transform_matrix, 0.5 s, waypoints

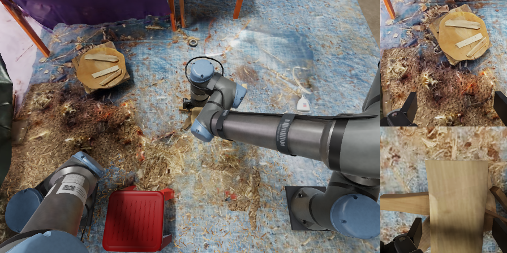R 418 -30 54, -1 0 -100, -3 -100 0, 82. L 370 542 472, 45 1 -89, 4 -100 1, 88. Camera 73 0 821, 33 1 -95, 2 -100 -1
right matrix: 1.000 -0.027 -0.007 0.418 -0.027 -1.000 -0.001 -0.030 -0.007 0.001 -1.000 0.054; gripper: 0.082
left matrix: 0.892 0.036 0.450 0.370 0.036 -0.999 0.008 0.542 0.450 0.009 -0.893 0.472; gripper: 0.088

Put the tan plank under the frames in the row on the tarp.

right matrix: 1.000 -0.027 -0.007 0.418 -0.027 -1.000 0.002 -0.030 -0.007 -0.002 -1.000 0.050; gripper: 0.042
